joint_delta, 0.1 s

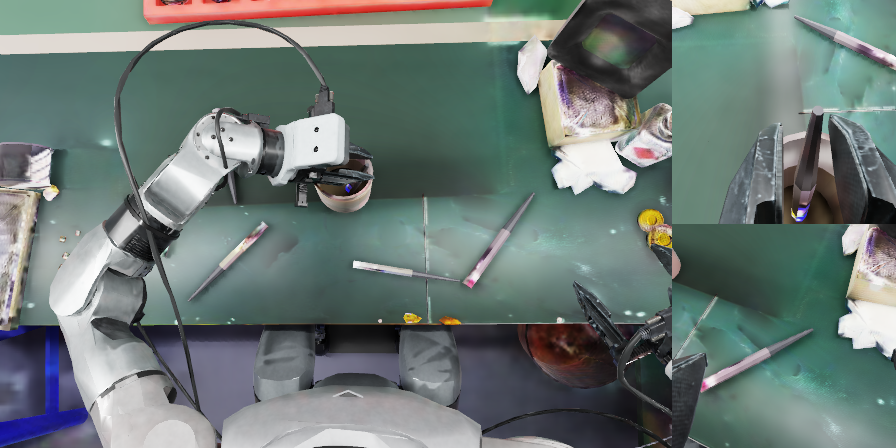R joints 28 -39 -70 -48 35 67 67, 164 -276 192, 74 32 -59, 40 -92 0, 82. L joints -58 47 -47 1 -41 25 -55, 289 -20 137, -3 -87 -49, -100 3 0, 18. Camera 156 -9 701, 12 4 -99, -1 -100 -4

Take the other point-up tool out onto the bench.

L504498496498504498502498
